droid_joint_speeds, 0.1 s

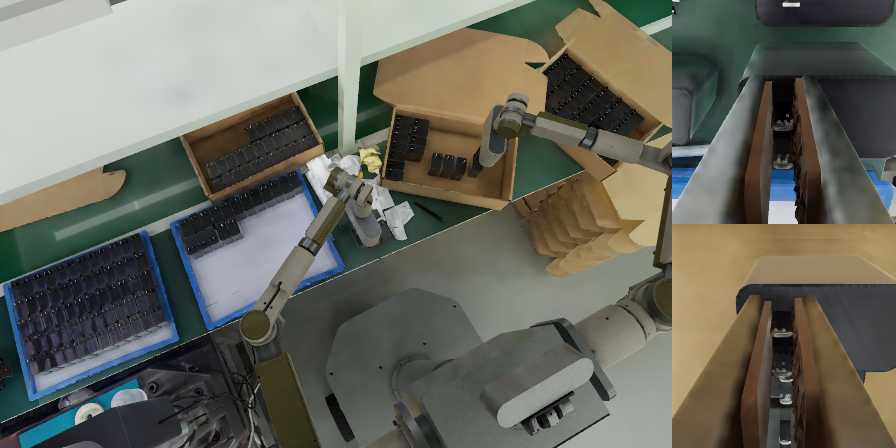R joints -7 40 -90 -94 -85 -11, 528 -429 115, 0 1 -100, -77 64 0, 6. L joints 7 95 -54 96 -86 -148, 495 3 106, 1 0 -100, -100 2 -1, 6. Camera 195 231 1389, 26 -13 -96, -46 -89 0

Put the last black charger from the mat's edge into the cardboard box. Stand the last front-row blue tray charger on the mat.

[-0.17, 0.09, 0.10, -0.13, 0.16, 0.00, 1.00, 0.13, 0.12, 0.17, 0.13, 0.10, 0.04, 1.00]
